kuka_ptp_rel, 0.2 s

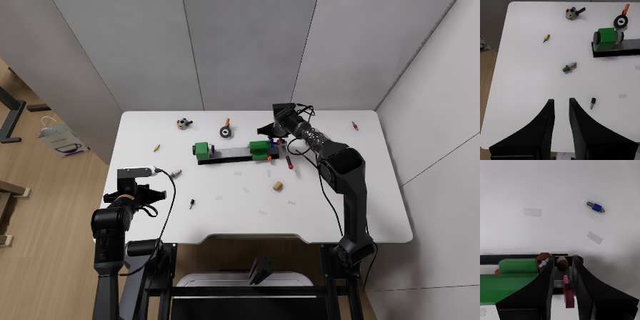R joints 26 124 -95 -14 47 29, 462 -116 99, 34 1 -94, 9 -100 2, 20. L joints 6 31 -35 -2 57 3, 168 317 258, 64 3 -77, 5 -100 0, 16. Camera -126 32 1012, 46 0 -89, 0 -100 0

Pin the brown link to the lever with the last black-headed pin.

R: PTP_REL {A1 0.04, A2 -0.27, A3 0.08, A4 0.05, A5 0.20, A6 -0.05}
R: GRIP(26.5)
L: GRIP(19.7)
